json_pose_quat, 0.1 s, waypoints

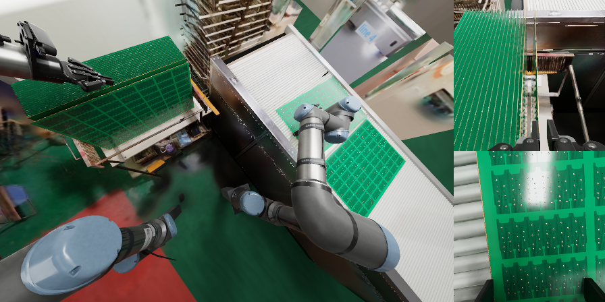R 291 -749 0, 1 -3 -100, 18 -98 4, 88. L 657 132 209, 20 -69 -69, -95 -30 2, 12. Camera 182 -100 674, 18 -23 -96, -32 -93 16
{"right": {"position": [0.291, -0.749, 0.000], "rotation": [0.018, 0.996, 0.092, 0.004], "gripper": 0.088}, "left": {"position": [0.657, 0.132, 0.209], "rotation": [0.239, 0.744, -0.543, 0.309], "gripper": 0.012}}

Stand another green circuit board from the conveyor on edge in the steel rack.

{"right": {"position": [0.293, -0.752, 0.000], "rotation": [0.019, 0.996, 0.092, 0.004], "gripper": 0.087}, "left": {"position": [0.659, 0.131, 0.215], "rotation": [0.246, 0.745, -0.540, 0.305], "gripper": 0.052}}
